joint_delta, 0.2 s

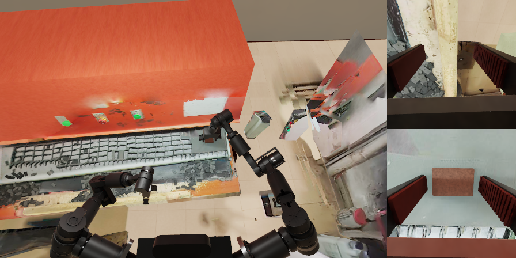R joints -32 77 76 -60 28 93 29, 655 -144 131, 27 2 -96, 8 -100 0, 74. L joints 33 83 -45 -110 -63 129 -16, 289 241 147, -2 21 -98, -100 -8 0, 70. Camera -86 -40 1426, 54 0 -84, -2 -100 -1

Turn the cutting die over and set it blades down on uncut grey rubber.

R506497502496501512500501 L502502503498501500496501
